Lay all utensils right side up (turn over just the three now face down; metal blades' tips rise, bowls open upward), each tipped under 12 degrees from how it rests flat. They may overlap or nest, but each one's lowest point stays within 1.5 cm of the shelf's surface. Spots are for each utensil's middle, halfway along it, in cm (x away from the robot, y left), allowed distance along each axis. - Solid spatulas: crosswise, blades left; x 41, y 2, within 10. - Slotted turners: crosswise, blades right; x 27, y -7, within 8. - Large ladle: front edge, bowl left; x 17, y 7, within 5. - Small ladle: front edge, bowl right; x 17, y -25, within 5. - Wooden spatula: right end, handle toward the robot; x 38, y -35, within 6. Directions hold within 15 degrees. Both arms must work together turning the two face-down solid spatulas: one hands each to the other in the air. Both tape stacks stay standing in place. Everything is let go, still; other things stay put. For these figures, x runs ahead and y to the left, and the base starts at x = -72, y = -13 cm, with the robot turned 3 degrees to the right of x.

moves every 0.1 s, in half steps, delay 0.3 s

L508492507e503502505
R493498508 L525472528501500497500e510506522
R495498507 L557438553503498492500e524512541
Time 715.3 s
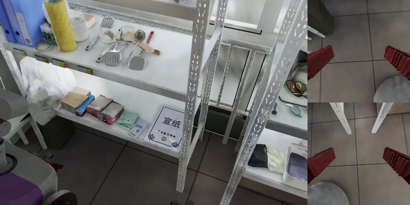C546 R547837388520587545589503455092e496756271 L360841460522586546589502455092e301754349 E500529

R498498505 L585402575506498488500e537514562
R496498506 L604366587505500487500e548514581
R495498504 L619334591506502484500e560510597
L628302587507504483500e569502611
L630276571509508482500e576492621
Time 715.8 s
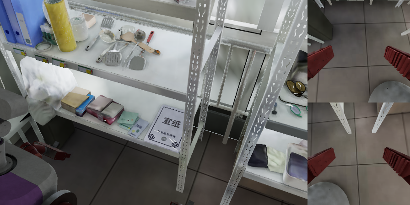C546 R546837389520587545589503455092e496756271 L378820474527584548590495457092e310755361 E500529

L624256551510510484500e579478626
L613242528511512486500e584462633
L597236502514516487500e585448630
L575244477515518490500e582434625
L554260456518518496500e577422618
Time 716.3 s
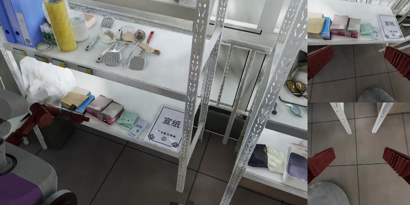C546 R546837389520587545589503455092e496756271 L412758489544574551585484450092e330751391 E500529

L533280440520518499500e572412608
L514302433521516501500e566406595
L499332429521514503500e556406580
L488362433522512505500e546410567
L480390441520508506500e537418553
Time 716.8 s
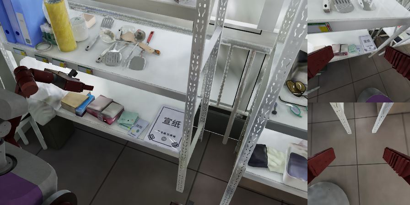C546 R546837389520587545589503455092e496756271 L425692473556563554574491433092e352730422 E500529

L479418452517506507500e531430541
L484444468512504507500e520448528
L490470483508502503500e510470515
L496492495e499492507
hold
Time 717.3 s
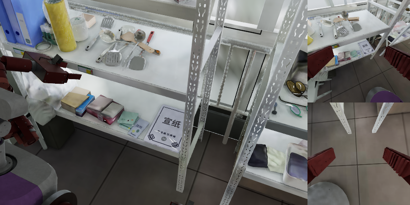C546 R546837389520587545589503455092e496756271 L421669460557558558570504428092e361713433 E500529

L498502505
L498502505
L500504504
L499502503
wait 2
R511496490501500497500e504498489
R542484462505498493500e511492459
R580462426508494485500e521482419
R615430396510490475500e534466386
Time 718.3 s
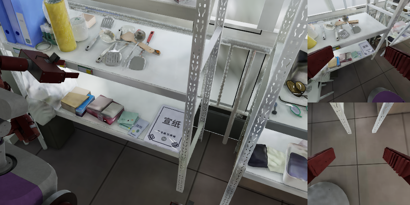C546 R546836389520587546589503455092e498755266 L421667458557557559569505428092e362710435 E500529

R629394381511486468500e545446361
R630356378512480459500e553422346
R609320395511470453500e561398345
R573292425511462448500e566376355
R529282459509456449500e571360375
